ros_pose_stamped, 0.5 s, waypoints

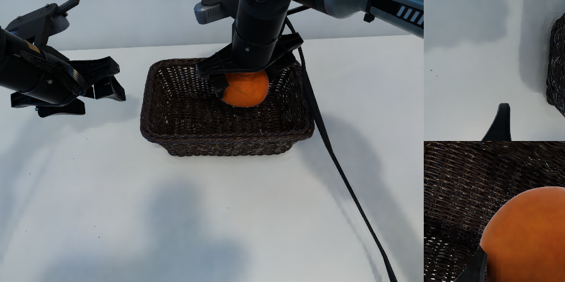R 389 -35 134, 15 8 -99, 36 -93 -2, 83. L 347 196 153, 35 -26 -90, 9 -95 31, 70. Camera 57 9 506, 51 2 -86, -1 -100 -3
right_pose: {position: {x: 0.3886, y: -0.0355, z: 0.1343}, orientation: {x: -0.979, y: -0.184, z: -0.079, w: 0.024}}
right_gripper: {position: 0.0828}
left_pose: {position: {x: 0.3473, y: 0.1960, z: 0.1530}, orientation: {x: 0.972, y: 0.071, z: 0.169, w: 0.146}}
left_gripper: {position: 0.0699}

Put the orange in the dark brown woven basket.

right_pose: {position: {x: 0.3880, y: -0.0366, z: 0.0729}, orientation: {x: -0.981, y: -0.185, z: -0.051, w: 0.010}}
right_gripper: {position: 0.0761}
left_pose: {position: {x: 0.3474, y: 0.1960, z: 0.1530}, orientation: {x: 0.972, y: 0.071, z: 0.169, w: 0.145}}
left_gripper: {position: 0.0704}
